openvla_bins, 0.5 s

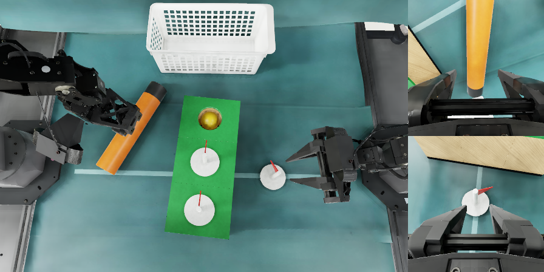R 198 75 621, -74 24 63, -7 -96 28, 37. L -190 -34 607, 5 26 96, -91 -39 16, 67. Camera 690, -1 -29 -96

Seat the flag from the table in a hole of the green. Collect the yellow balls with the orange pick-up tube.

128 131 133 129 131 126 137 129 132 145 127 124 138 255
